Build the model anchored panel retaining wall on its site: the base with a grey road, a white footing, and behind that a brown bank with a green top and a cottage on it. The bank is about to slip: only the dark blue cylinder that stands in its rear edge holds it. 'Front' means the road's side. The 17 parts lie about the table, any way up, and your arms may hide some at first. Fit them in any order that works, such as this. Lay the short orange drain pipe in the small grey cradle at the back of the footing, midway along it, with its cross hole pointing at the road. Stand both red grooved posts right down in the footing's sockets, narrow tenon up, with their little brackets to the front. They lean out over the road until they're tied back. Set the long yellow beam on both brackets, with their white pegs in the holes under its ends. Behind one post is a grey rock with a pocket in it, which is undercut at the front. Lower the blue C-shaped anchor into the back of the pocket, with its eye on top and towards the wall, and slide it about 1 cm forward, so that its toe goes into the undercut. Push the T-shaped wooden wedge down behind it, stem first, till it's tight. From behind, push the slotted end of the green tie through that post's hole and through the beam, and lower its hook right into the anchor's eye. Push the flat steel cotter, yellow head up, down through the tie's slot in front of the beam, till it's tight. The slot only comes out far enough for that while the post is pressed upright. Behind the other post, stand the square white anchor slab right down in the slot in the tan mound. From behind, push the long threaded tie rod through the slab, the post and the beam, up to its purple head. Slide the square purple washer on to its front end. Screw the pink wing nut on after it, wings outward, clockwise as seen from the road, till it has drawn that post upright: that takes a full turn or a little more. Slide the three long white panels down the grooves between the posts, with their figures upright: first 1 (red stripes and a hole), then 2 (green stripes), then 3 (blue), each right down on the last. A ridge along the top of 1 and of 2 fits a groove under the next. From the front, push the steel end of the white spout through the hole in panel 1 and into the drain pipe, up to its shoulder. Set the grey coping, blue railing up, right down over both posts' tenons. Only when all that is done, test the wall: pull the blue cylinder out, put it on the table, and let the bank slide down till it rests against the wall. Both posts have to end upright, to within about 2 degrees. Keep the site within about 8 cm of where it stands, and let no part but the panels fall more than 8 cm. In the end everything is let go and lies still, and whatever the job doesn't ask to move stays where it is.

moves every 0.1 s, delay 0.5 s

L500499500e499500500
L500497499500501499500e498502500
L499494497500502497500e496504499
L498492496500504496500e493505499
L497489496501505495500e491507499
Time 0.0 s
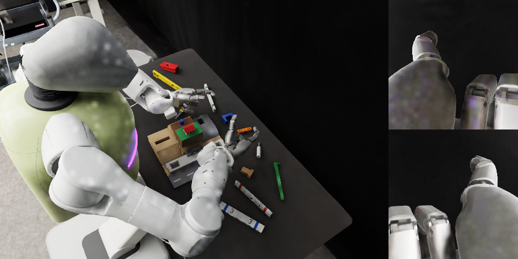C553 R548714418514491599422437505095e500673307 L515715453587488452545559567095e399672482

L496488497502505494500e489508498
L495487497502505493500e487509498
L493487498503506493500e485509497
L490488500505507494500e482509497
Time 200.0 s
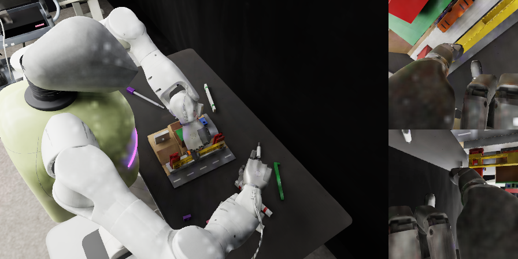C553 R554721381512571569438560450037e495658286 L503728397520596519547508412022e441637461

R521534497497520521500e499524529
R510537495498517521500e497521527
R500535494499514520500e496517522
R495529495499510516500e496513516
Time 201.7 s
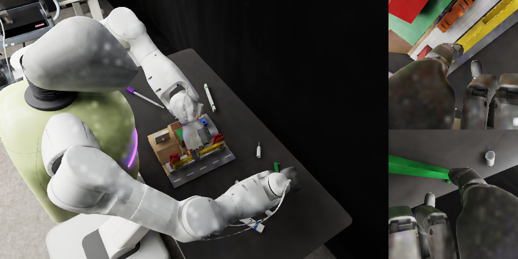C553 R585747382502587550400502501033e498679314 L503728397520596519547508412022e441637461

R500504501
R500504502
R500503502
R499502502500500500492
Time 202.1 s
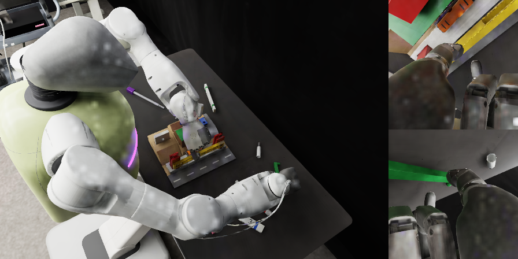C553 R585748383502586550400502501030e498680315 L503728397520596519547508412022e441637461

R500503501500500500492
R500504501
R500504501
R500502501
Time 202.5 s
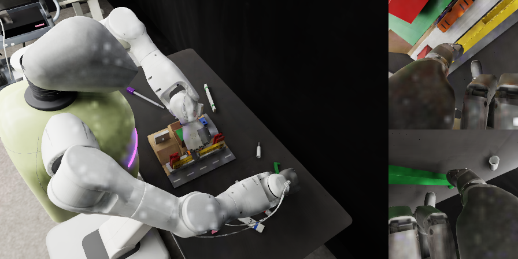C553 R585750383502586550400502501030e498680317 L503728397520596519547508412022e441637461

R500502502
R500503502
R499504502
R499503501
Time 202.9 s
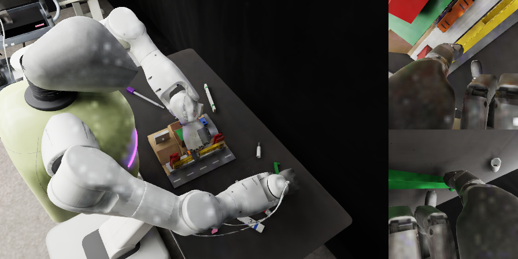C553 R585751383502586550400501501022e498681319 L503728397520596519547508412022e441637461

hold
hold
hold
hold
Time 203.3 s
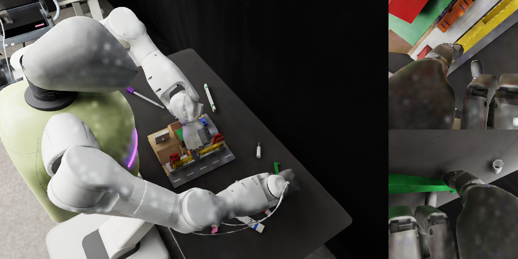C553 R586753383502586550400502501022e498681320 L503728397520596519547508412022e441637461

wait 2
R500500500499500500478
R500500500499500500478
R500500500500500500493
R500500500500500500493
R500499500500500500493
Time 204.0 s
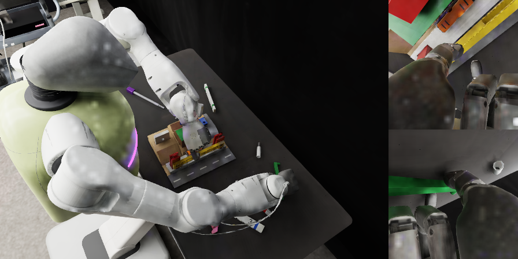C553 R585753384502586550400502501022e498681321 L503728397520596519547508412022e441637461

R501498500
R501497499
R500493499
R500490499
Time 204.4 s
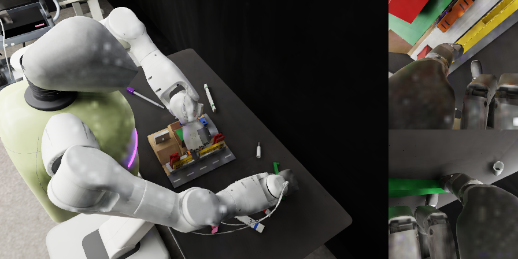C553 R585753384502587550400502501009e498681321 L503728397520596519547508412022e441637461

R501494499
hold
hold
hold
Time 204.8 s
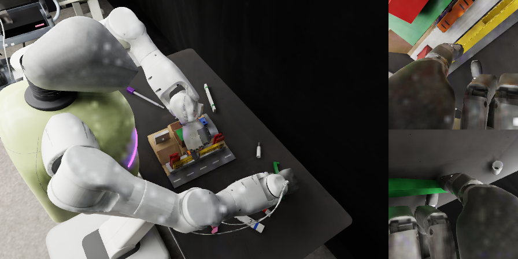C553 R585752384502587550400502500009e498681320 L503728397520596519547508412022e441637461

hold
R499498501501500501493e500500498
R495494504504500503493e500499495
R490489508507500506493e501497490
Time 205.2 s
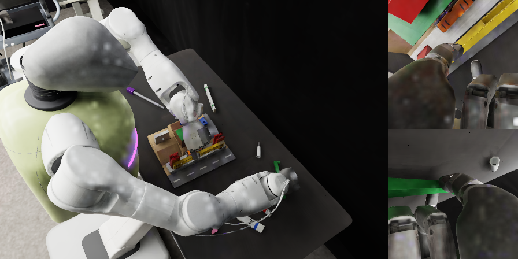C553 R585750384502587550400502501009e498680318 L503728397520596519547508412022e441637461

R485484510510500510493e501495486
R479478513512499513493e501494482
R473473514514498515493e500492479
R466470515515496517493e499491477
R460467514515495519493e498491477
R456464513515494520493e498490476
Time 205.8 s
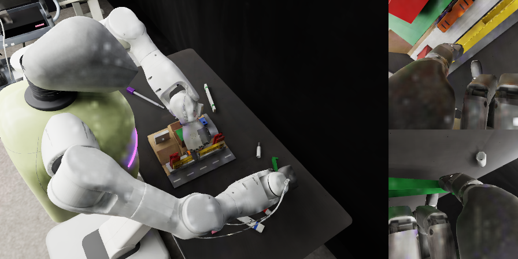C553 R582747387496582557400494500009e498679315 L503728397520596519547508412022e441637461

R454463511515493520493e497489477
R453463508514492519493e496489478
R455464505512492518493e496490480
R459466502510493516493e496491482
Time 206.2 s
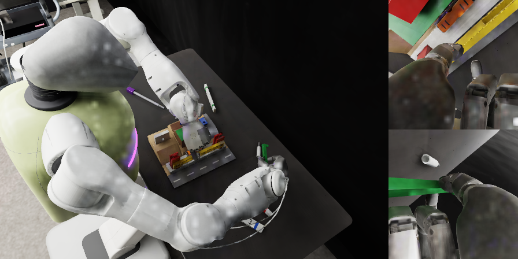C553 R569734394475564573405471492009e498676306 L503728397520596519547508412022e441637461

R466472500508494514493e496492485
R475479499506495511493e497494490
R485488499504497506493e498496494
R495496499e499498497
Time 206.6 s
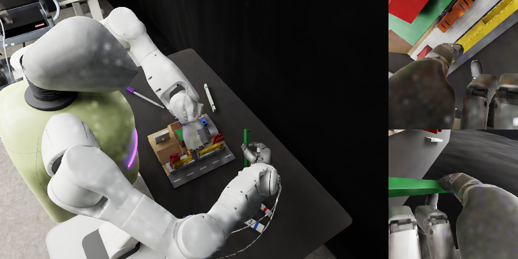C553 R549718399451535580419448473009e497672297 L503728397520596519547508412022e441637461

hold
hold
hold
hold
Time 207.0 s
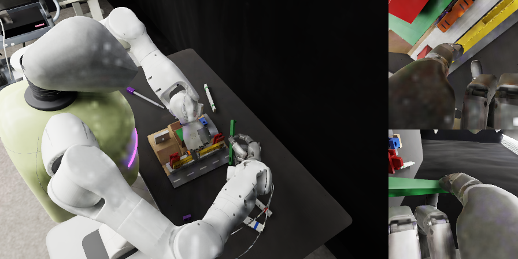C553 R536707400440516578432438460009e495669292 L503728397520596519547508412022e441637461

L500478500
L500455500
L501446500
L500447500
L501470501
L501493501
hold
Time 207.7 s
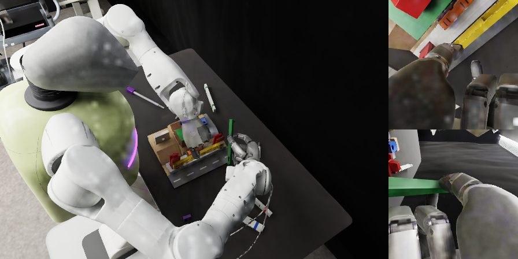C553 R535707400439515578433438459009e495668291 L503722397520596519546508412022e440634462

Le501496498
Le501496498
hold
hold
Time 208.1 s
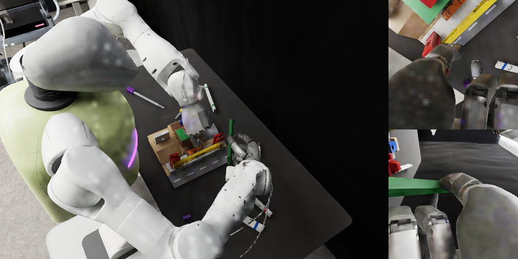C553 R535707400439515578433438459009e495668291 L503706397520596519547508412022e436625464

hold
L502499496498499499500e500503501
L507496488494497498500e501512504
L513492480488495497500e500524508
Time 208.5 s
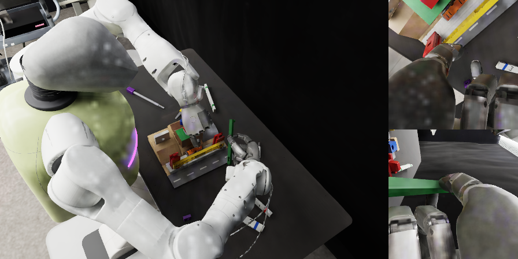C553 R535707400439515578433438459009e495668291 L503706398520596519547508412022e436624463

L519487477483491495500e499534511
L524482480480487494500e496542512
L529480490478483495500e493547511
L533481504478479496500e489550510
L534484519479477497500e485550508
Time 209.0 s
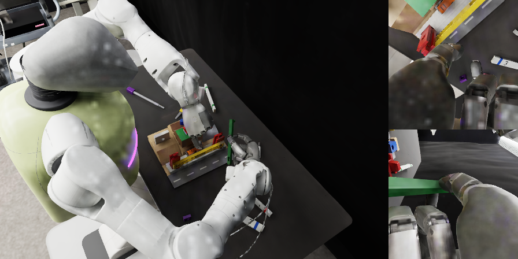C553 R535707400439515578433438459009e495668291 L505704393522597513549501413022e436628464

L531490532481476498500e482546506
L526497541484477500500e480540505
L519503542487480501500e481534503
L513506536491484501500e485525501
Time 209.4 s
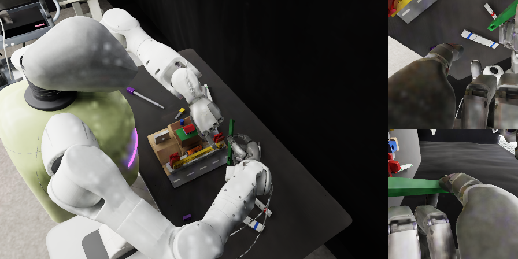C553 R535707400439515578433438459009e495668291 L517696387530595489565471430022e434645469

L507506523495490501500e491514501
L502503509499496501500e496505500
L500501502
hold
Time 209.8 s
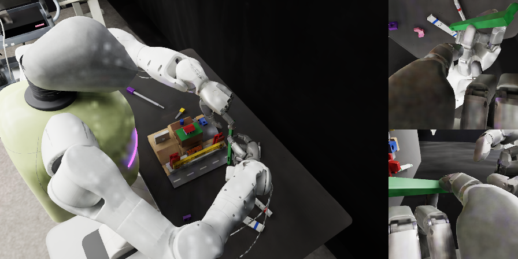C553 R535707400439515578433438459009e495668291 L529691401538589476582455465022e427663471

hold
hold
L501503499500500500507
L503506498500500500507
